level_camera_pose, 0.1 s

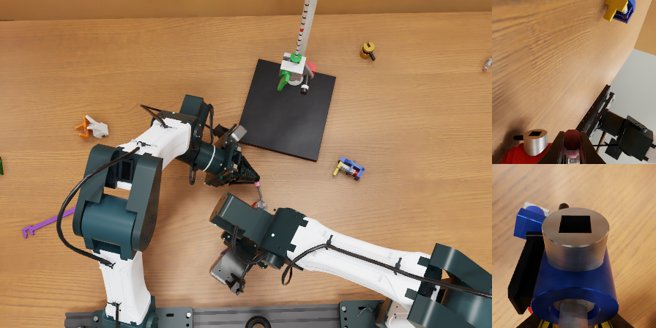R -11 854 124, -30 95 9, -79 -30 54, 28. L 18 858 256, 84 48 -25, 52 -85 8, 11. Camera 928, 0 95 32, 100 0 0
R497714281470595509421470554028 L505714314584548475552415508011

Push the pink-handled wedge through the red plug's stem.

R497714281470595509421470554000 L505715313584548474552415509000
